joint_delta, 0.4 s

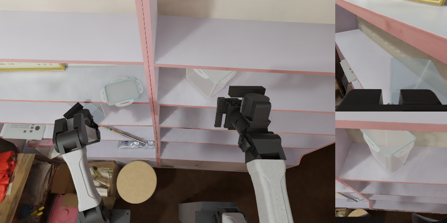R joints 1 71 73 -41 -1 -1, 338 -221 837, 77 2 -64, 3 -100 0, 74. L joints 19 154 70 62 -28 -15, 490 468 470, 63 71 -32, 76 -64 8, 2. Camera 52 -3 1465, 43 -1 -90, 2 -100 2

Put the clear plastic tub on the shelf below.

L500502503495500500498
